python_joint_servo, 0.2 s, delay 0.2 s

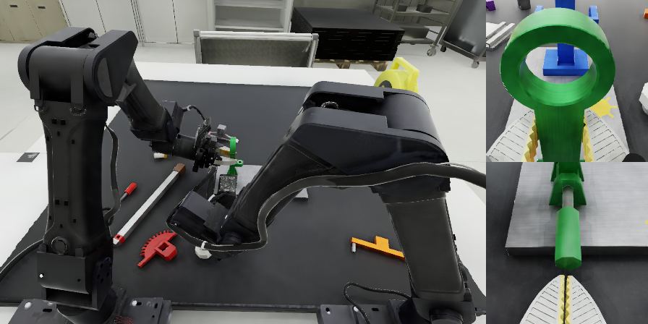R joints 73 123 55 6 55 57, 257 65 28, 87 0 -50, 0 -100 -1, 0. L joints -3 122 60 -2 73 64, 360 63 91, 2 -97 -26, -100 -2 -1, 22. Camera -155 38 522, 76 -1 -65, 2 -100 4
right.servo_j([1.270, 2.142, 0.961, 0.111, 0.955, 0.994])
right.gripper.move(0.000)
left.servo_j([-0.059, 2.125, 1.039, -0.040, 1.277, 1.113])
left.gripper.move(0.022)

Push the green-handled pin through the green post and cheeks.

right.servo_j([1.269, 2.138, 0.946, 0.125, 0.964, 0.988])
left.gripper.move(0.020)
